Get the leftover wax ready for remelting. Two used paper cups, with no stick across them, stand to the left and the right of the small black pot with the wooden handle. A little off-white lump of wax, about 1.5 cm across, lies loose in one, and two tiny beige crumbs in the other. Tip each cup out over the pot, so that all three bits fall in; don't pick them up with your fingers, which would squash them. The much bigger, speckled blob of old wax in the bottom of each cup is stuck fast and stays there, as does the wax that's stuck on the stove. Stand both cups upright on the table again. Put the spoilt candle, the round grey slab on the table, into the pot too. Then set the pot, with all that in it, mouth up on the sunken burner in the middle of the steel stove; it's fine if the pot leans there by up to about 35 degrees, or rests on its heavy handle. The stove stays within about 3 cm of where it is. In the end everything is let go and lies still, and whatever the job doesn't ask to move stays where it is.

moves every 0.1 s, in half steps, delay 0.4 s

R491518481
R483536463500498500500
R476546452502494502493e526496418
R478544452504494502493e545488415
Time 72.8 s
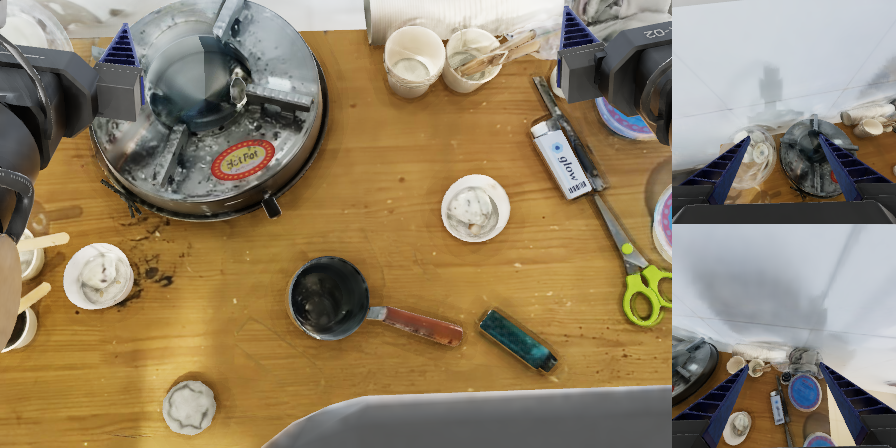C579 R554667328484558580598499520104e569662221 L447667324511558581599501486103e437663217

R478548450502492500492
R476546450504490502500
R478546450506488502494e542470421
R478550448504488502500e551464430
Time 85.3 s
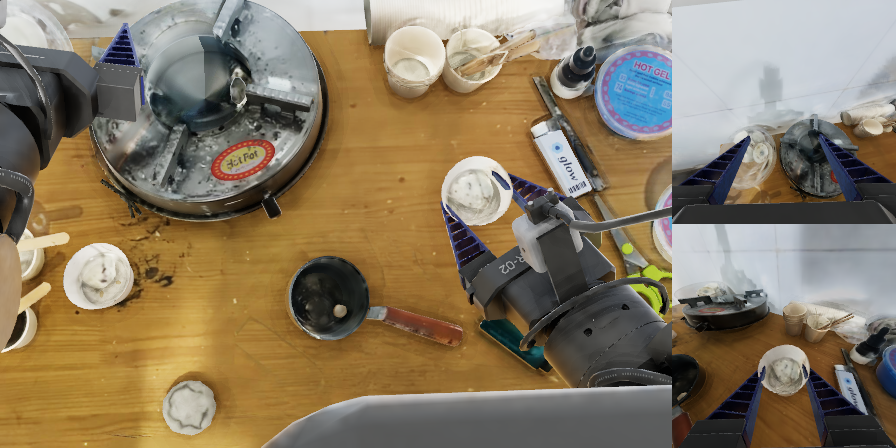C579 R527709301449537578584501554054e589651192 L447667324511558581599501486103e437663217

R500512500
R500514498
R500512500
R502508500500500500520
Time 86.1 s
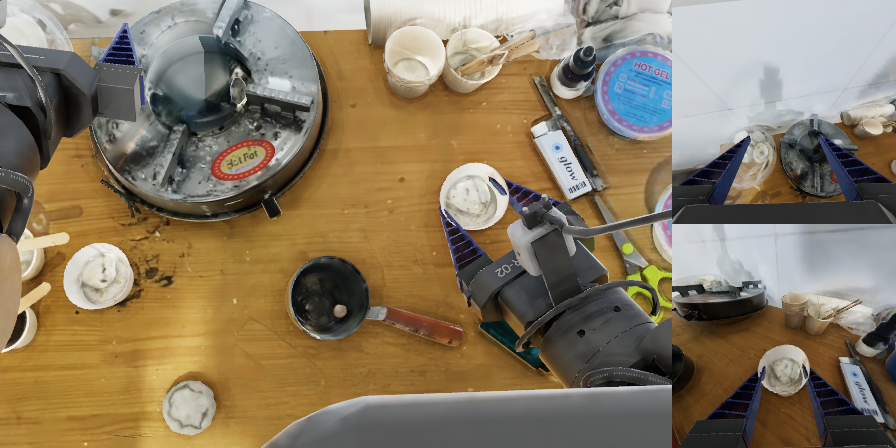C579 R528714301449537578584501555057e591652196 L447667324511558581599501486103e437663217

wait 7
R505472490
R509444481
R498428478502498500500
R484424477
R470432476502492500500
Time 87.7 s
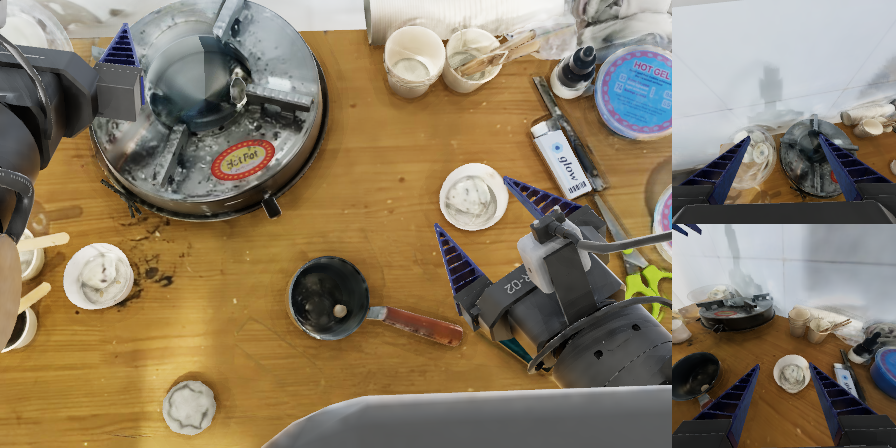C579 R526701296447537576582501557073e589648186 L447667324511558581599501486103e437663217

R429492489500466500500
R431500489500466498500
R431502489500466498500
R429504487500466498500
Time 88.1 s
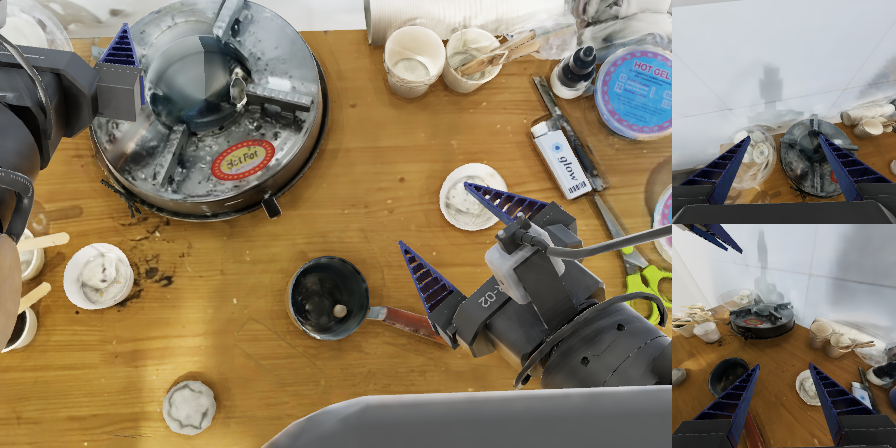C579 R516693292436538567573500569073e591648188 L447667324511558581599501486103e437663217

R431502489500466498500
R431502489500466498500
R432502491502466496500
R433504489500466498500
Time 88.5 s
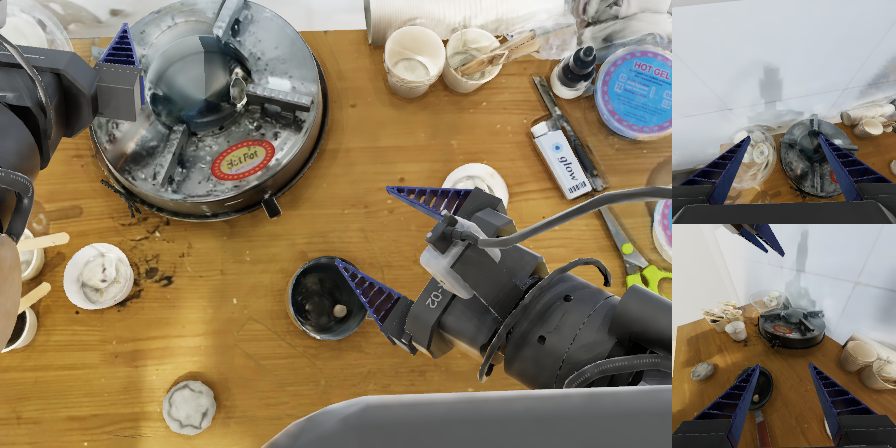C579 R501692289422538550554500584073e597650203 L447667324511558581599501486103e437663217

R431502489500466498500
R431504491500466498500
R429502489500466498500
R434510491500468496500
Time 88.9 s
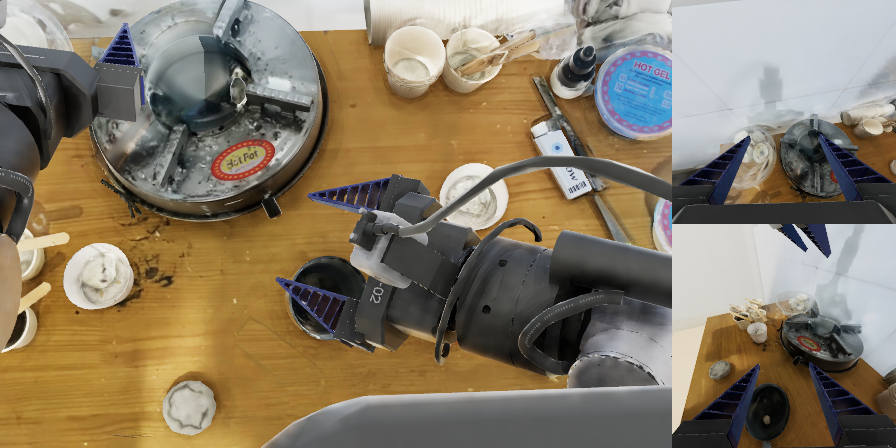C579 R487692286413539530532500595073e596652221 L447667324511558581599501486103e437663217

R437512489500468498500e448490580
R446516492500474496500e451490564
R454518495500482494500
R460516495500504496500
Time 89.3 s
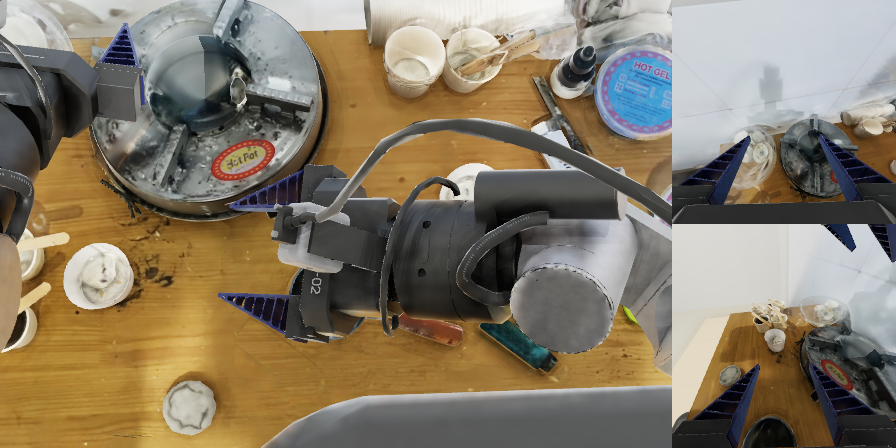C579 R473693283409540508508500600073e589652238 L447667324511558581599501486103e437663217

R468514498500524498500
R471508488500530500500
R473504488500530500500
R477502490500528502500
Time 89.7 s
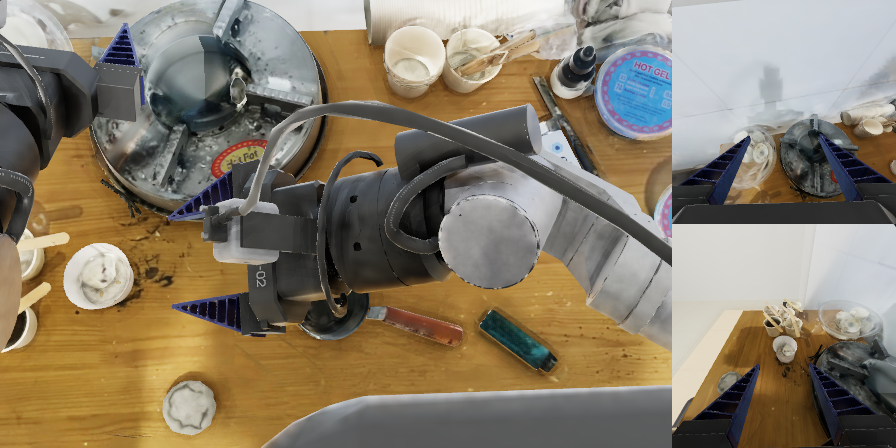C579 R462696282409542495495500600073e580651248 L447667324511558581599501486103e437663217

R478504494498524502500
R488502495498514500500e480514468
R490500497498508500500
R490502499502506500500
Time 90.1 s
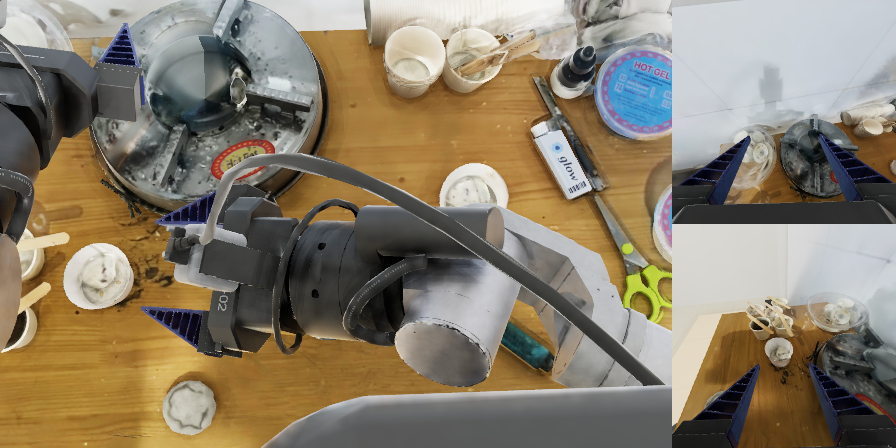C579 R457699282411544515516499599073e576657239 L447667324511558581599501486103e437663217

R486504497500508500500
R488508497
R488508497e493500508
R490510499e499498516
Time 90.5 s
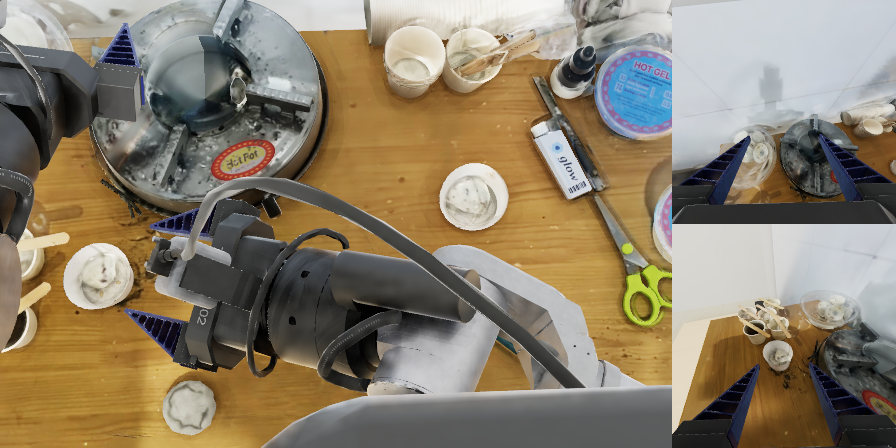C579 R455700281413544524526499597073e572660231 L447667324511558581599501486103e437663217

R494506500
hold
hold
hold
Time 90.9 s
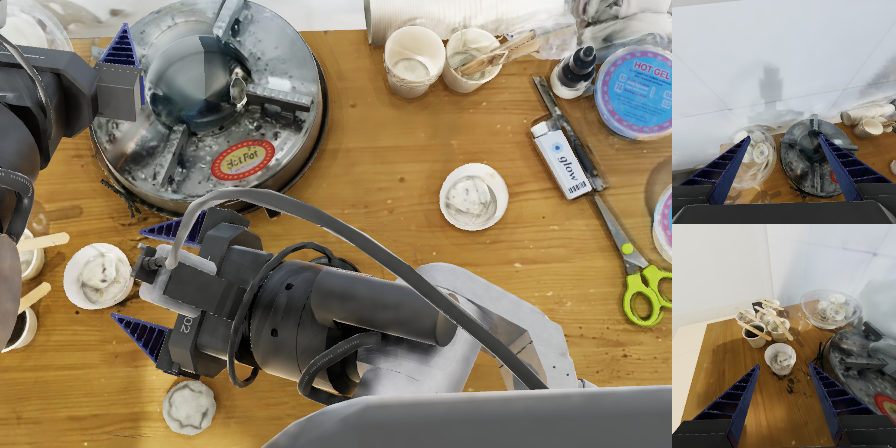C579 R452701280414544526529500596073e569661229 L447667324511558581599501486103e437663217

hold
R482520503
R464542503
R460548501498500500495
R464546503498500500495
R467538506e470494532
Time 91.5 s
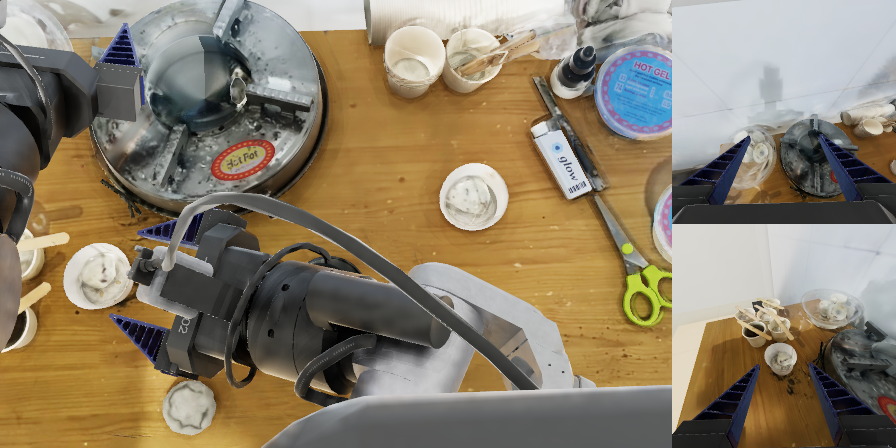C579 R452702281414544526529499596073e568661230 L447667324511558581599501486103e437663217

R471534508e471492534
R484520505502498500494
R494508500500500500494
R500502498500500500488
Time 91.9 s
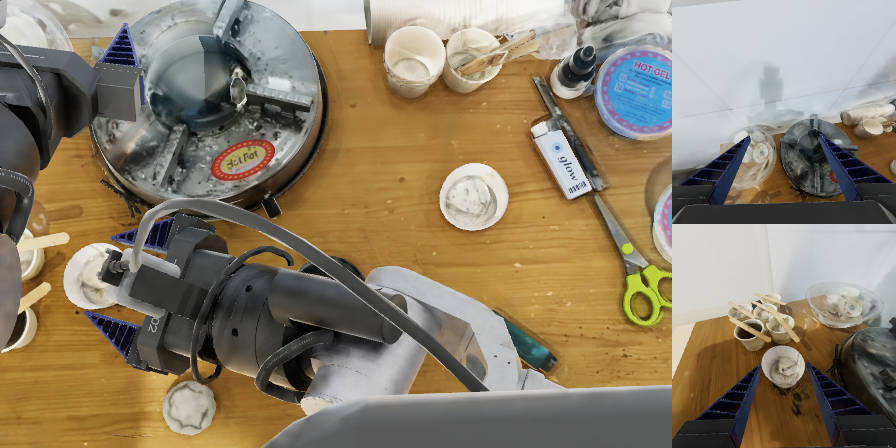C579 R444711281414544526529500596069e561661233 L447667324511558581599501486103e437663217

R500500498498500500488
R500500500500500500488
R500500500500500500488
R500500500500500500494
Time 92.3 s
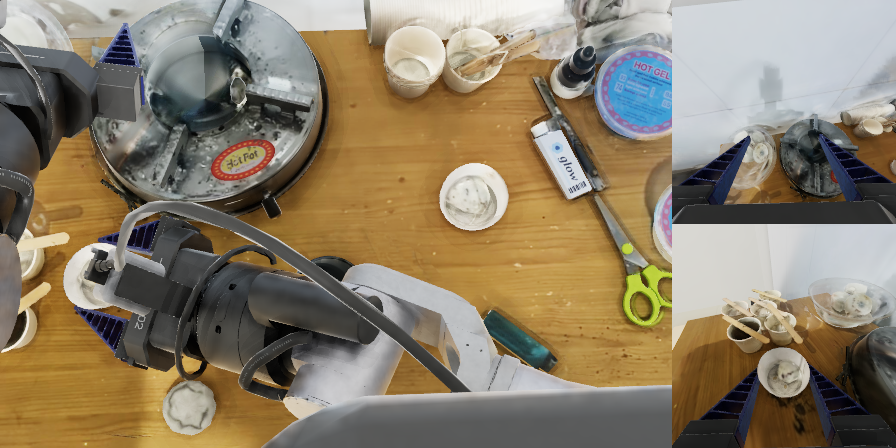C579 R441714282414543526529500596062e558660237 L447667324511558581599501486103e437663217

R500500500500500500494
R504466498500500500494
R510432499500500500504
R520410498498502504500
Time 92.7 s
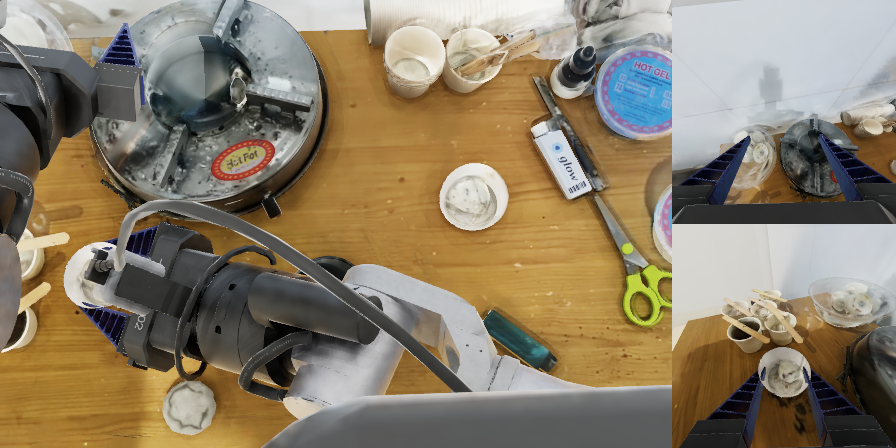C579 R441714282414543526529500596053e558660236 L447667324511558581599501486103e437663217

R530412496496502504500
R544432495492506505500e552496498
R553448494489508507500e558494498
R563474489485508507500
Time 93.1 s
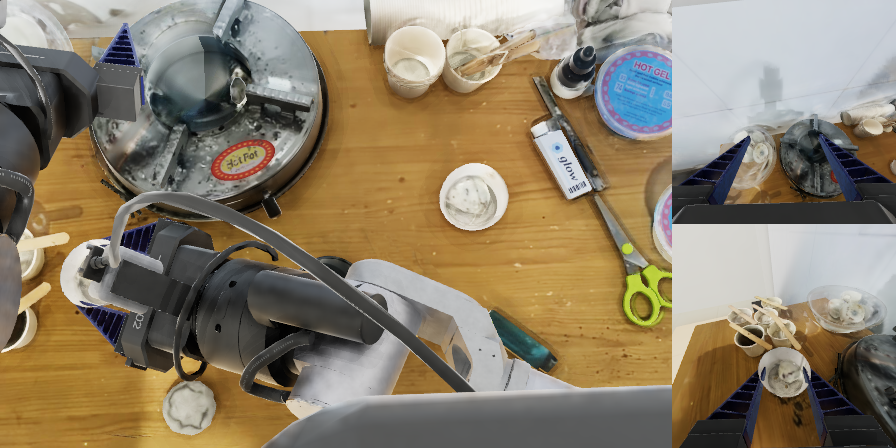C579 R442706282414544526529500596054e561660235 L447667324511558581599501486103e437663217

R565482489479510508500
R569492491477512508500
R569494491479514510500
R569498491479514510500
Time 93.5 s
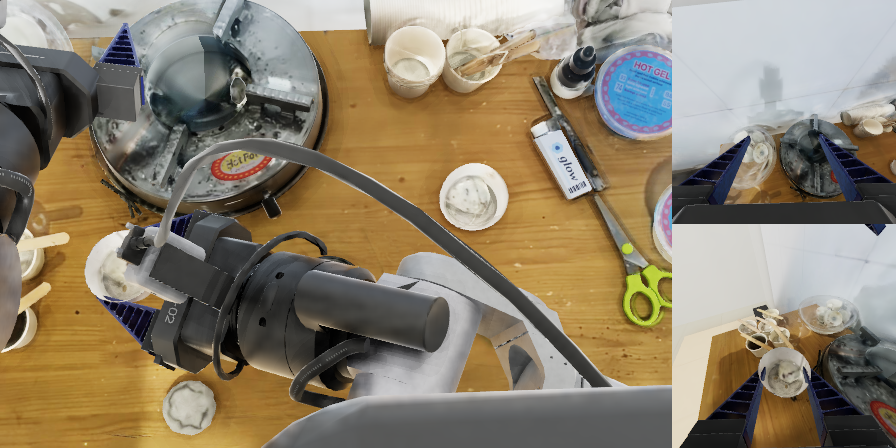C579 R452694281414543527533508594054e572660233 L447667324511558581599501486103e437663217

R569500489477514510500
R561500493477514510500
R553502492477514510500
R542502495479512510500
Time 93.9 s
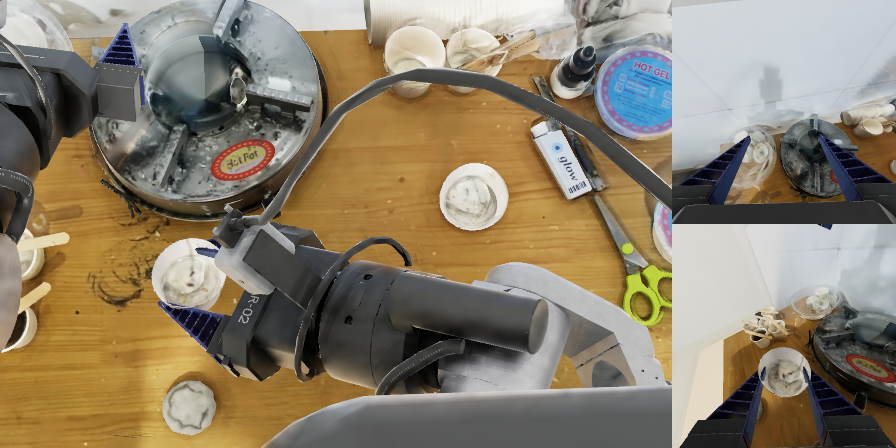C579 R466693279413541528540525588054e584657227 L447667324511558581599501486103e437663217

R538502495479512510500
R532502496477514510500
R526504496477514508500
R522502498479512508500
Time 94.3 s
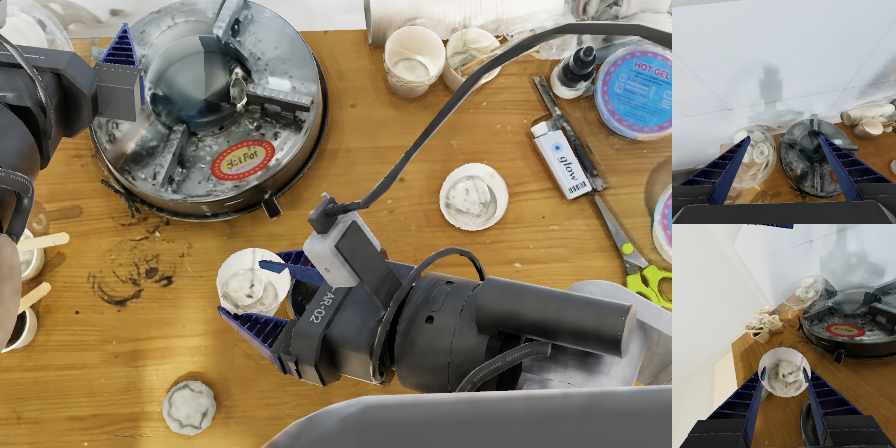C579 R478694277413539529546543578054e594653222 L447667324511558581599501486103e437663217

R520500498479512510500
R520502500483510507500
R518506497488508505500
R514504499492506503500
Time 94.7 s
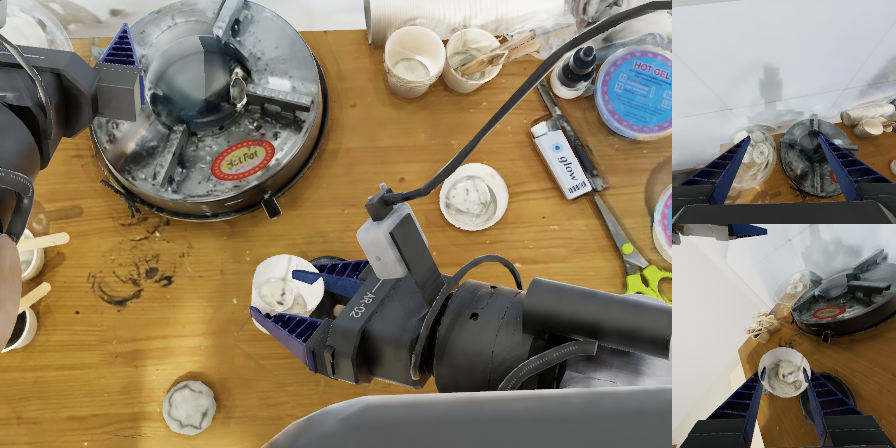C579 R484694276413538531549558565054e599650220 L447667324511558581599501486103e437663217

R514504497494504502500
R512502497
R514502499498502502500
R508502499
